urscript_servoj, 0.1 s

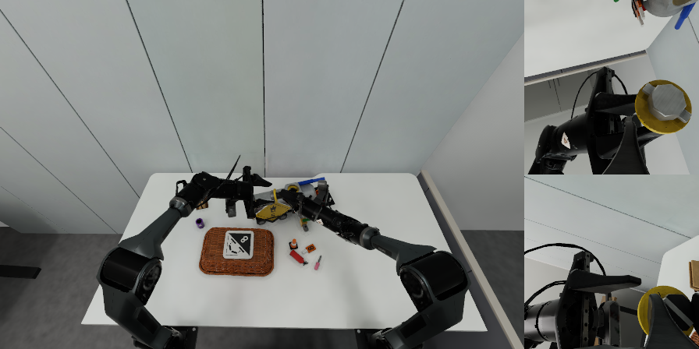R joints 21 98 -48 -44 -49 95, 385 -33 305, 59 81 -3, 26 -23 -94, 24. L joints -19 100 -80 -61 50 -79, 377 20 323, 23 -84 -50, 96 12 25, 55. Camera -60 24 955, 63 2 -77, 1 -100 -2
servoj([0.3718, 1.7087, -0.8423, -0.7595, -0.8477, 1.6609]) # right
rq_move(195) # right
servoj([-0.3285, 1.7393, -1.3961, -1.0666, 0.8759, -1.3758]) # left
rq_move(115) # left

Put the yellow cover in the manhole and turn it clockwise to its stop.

servoj([0.3882, 1.7106, -0.9020, -0.6216, -0.6784, 1.3875]) # right
rq_move(255) # right
servoj([-0.2082, 1.6010, -1.3100, -0.9586, 0.9699, -1.3004]) # left
rq_move(117) # left
